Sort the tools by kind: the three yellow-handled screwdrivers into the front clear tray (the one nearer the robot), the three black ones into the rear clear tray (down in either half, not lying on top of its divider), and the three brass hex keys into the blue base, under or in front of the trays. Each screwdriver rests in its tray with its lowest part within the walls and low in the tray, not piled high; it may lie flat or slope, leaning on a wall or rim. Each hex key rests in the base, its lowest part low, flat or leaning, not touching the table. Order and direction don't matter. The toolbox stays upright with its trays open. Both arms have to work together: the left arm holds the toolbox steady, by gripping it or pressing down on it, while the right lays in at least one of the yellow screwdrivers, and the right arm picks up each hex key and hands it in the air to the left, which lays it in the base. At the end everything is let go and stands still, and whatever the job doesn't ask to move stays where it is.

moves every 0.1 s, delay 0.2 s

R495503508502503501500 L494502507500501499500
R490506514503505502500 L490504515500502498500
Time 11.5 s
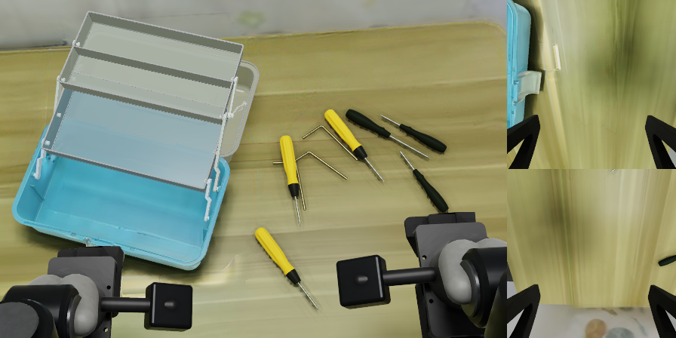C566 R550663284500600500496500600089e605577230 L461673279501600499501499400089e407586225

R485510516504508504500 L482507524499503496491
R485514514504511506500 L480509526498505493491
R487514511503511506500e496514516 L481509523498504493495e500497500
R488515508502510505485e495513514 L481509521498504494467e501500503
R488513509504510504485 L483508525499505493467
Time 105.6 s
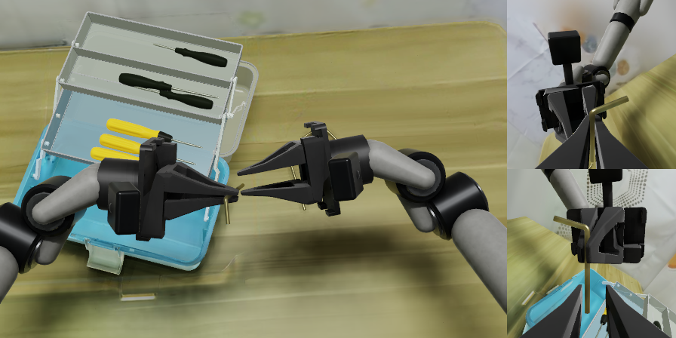C566 R499660316402500479482451585019e580635253 L499655310599500490492556418003e422632240

R522504505502501498500 L476505506499499507497
R521508504504501495500 L472508508499498515497
R517513503509501490500 L473511509499498520497
R514515504513501487500 L476513507499498520497
R512513506514502487508 L479516506498498519497
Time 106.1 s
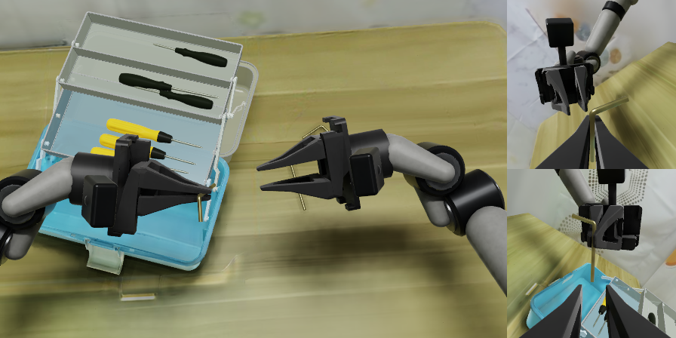C566 R505661317402504479480448583019e581634253 L490657312599512490485553416003e419628240

R512514506514501486508 L479517506498498520497
R511515504514500486511 L479516507499497520497
R510513505515499487508 L480515507499496519497
R508514504515498487511 L480516507499496519497
R506513503514498486508 L479517507499496520497
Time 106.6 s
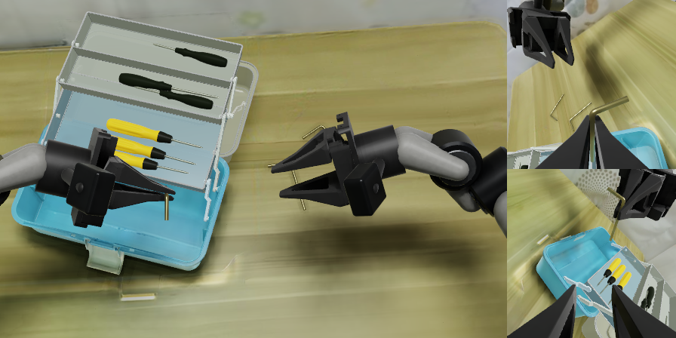C566 R510669319406531484467436569031e583630254 L479665314589544492471542414003e414617239

R506513503513497486511 L480516507500496519497
R508514505513497486508 L480516507500495519497
R508515505513497486512 L479517507500495519497
R505514503513497486508 L480516507501495519497
R507516504512497486507 L480515508502495519497
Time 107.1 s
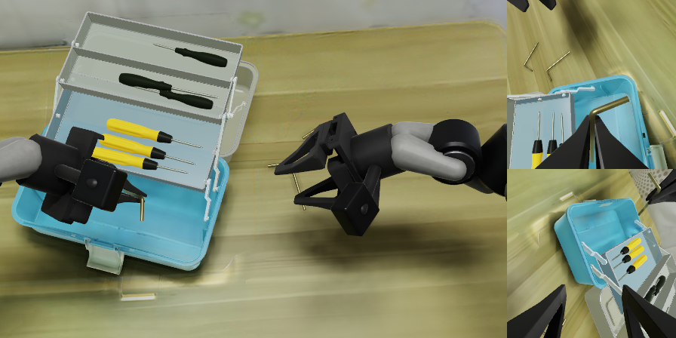C566 R512677321418556490447431549048e585629254 L469675317570571495466528410003e412609239

R508518503511496486500 L480515508502495519497
R507519503511496486500 L479515508502494518497
R505516503511496486500 L480515508502494518497
R506516503510495486500 L482517507502494518497
R507517503510495485500 L483517508503494519497
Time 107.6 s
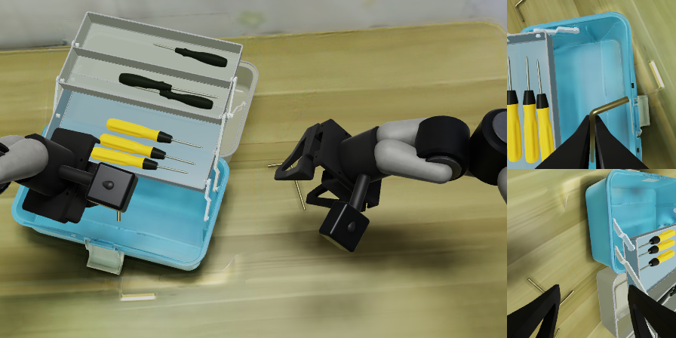C566 R515684324434576499428437529056e586629254 L458684320542591500467516407003e412604240

R505517502510494485500 L488518507504495518497
R502516501510493485500 L489518507504495517497
R503518501508493485500 L492521506503496515497
R502516502508493485500 L495523506503496513497
R501515502508493485500 L500530505502498507497
